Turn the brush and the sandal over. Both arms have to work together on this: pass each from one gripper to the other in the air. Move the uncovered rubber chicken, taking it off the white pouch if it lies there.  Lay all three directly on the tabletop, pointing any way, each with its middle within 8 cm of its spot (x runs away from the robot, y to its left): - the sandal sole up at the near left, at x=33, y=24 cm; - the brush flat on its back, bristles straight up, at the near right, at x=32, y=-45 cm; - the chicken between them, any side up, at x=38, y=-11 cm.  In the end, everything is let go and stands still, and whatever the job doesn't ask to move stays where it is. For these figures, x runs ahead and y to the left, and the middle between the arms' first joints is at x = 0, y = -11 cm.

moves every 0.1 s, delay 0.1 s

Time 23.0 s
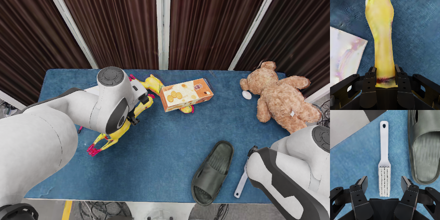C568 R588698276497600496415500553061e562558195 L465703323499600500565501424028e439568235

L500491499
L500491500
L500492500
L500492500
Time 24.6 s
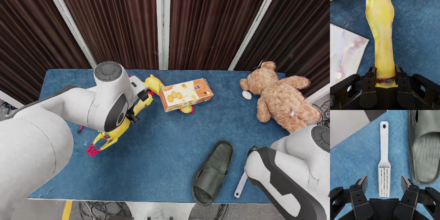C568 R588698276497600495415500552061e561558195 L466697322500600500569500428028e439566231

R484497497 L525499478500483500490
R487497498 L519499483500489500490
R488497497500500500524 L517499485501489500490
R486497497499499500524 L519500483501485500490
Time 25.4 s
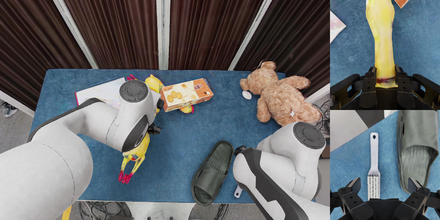C568 R577696275497600492414502551085e558558192 L483697308500600499592499461028e443563224

R485497497499500500500e489500495 L521505482501489501490
R486497496498499500500e489500496 L519511483501484500490
R487497498 L517513485501488500490
R488499498 L512520491501490500490
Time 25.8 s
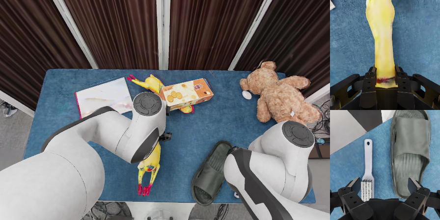C568 R571696274497599490413502550085e555558191 L492700300500600499598499480028e445563223

R488502496 L504524497501489501490
R487503496499500500500 L503527497500490501490
R491501498 L505518497501493500490
R495504498 L502511500501497500490
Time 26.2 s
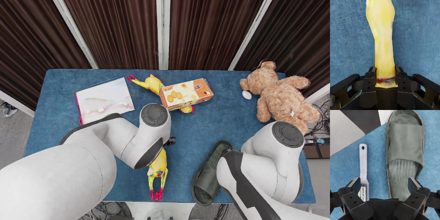C568 R566696273497599489413503549085e554558191 L494710297500600499600500495028e448566229

R495507498499500500500e494500507 L499510502
R494509498e493500508 L499513501
R495507499 L501510502
R497505499 L501507501
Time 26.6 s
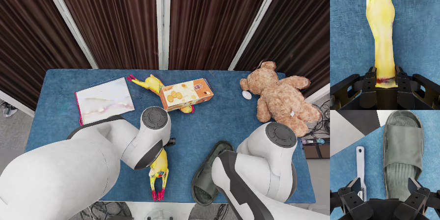C568 R564699272497599488413503549085e553558193 L494714297500600499600500496028e449568233

R497504498 L500505501
R498505499500499500500 L499507501
R498506499 L500507501
R499506499 L500506501
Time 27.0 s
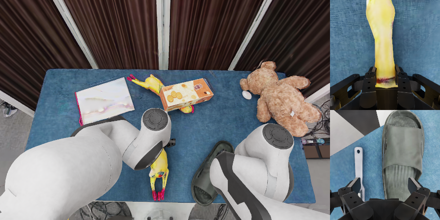C568 R563701272497599488413503548085e553558194 L495717297500600499600500496028e449569235

R500503500 L500503501
hold
Re495500500
Re495500500
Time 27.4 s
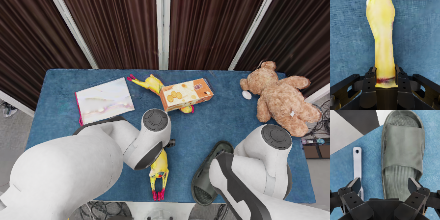C568 R563702272497599488412503548085e553558196 L495718297500600499600500496028e450570236

hold
hold
hold
hold
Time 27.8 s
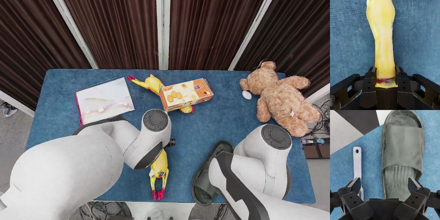C568 R563702272497599488412503548085e552558196 L495718297500600500600500496028e450570236

hold
hold
R501506499499500500462 L500500500500500500540
R501513499499501500462 L500500500500500500540
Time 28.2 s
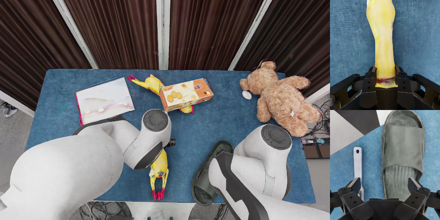C568 R563702272497599488412503548083e553559196 L495718297500600500600500496028e450570236

R501522499500501500466 L500500500500500500540
R501527499501500500476 L500500499500500500540
R500525498500500500485 L500492499500500500540
R500521499500500500495 L500484500500500500531
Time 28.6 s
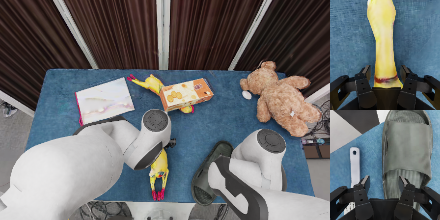C568 R563710270497599487413504549050e556559204 L495718297500600500600500496058e450569235

R500512501500500500460 L500471499500500500522
R500506501500500500460 L500464498499500500514
R499503501500500499460 L499464498499500500505
R499503501500500500467 L499466498
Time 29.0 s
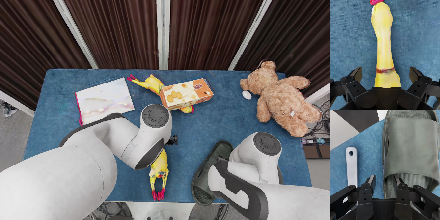C568 R563715270497599487413504549034e559560210 L495708298500600501600500496085e448566228

R499503501500500500476 L500467498
R500501501501501500486 L501472498
R500501501501500500491 L500483499
R500501501500500500491 L500495499
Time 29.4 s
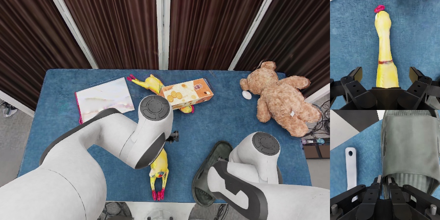C568 R563715270498599487413504549009e559560210 L495694298500600501600500496085e445561217

R500501501500500500491
hold
R500498501
R500495501
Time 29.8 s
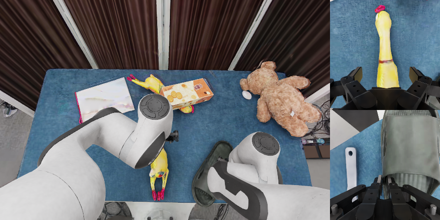C568 R563715270498599487413504549009e559560209 L495693298500600500600500496085e445561216

R500480501
R499466499
R498469498
R496473498498502504492
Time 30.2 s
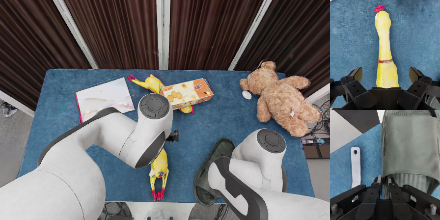C568 R563707271498599488413504549009e554559201 L495693297500600500600500496085e445561216

R496474498496504508492e485500478
R496462501496504509492e482501472
R496471500498502505492
R488478498497503506492
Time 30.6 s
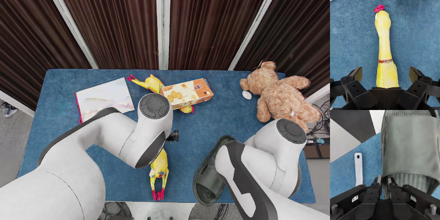C568 R562694271489598484415499553009e549559191 L495693297500600500600500496085e445561216

R483478498495505509492
R480466502494505511492 L500500500500499500500
R487475502497502506492
R483484499496504507492 L498493498500497500500
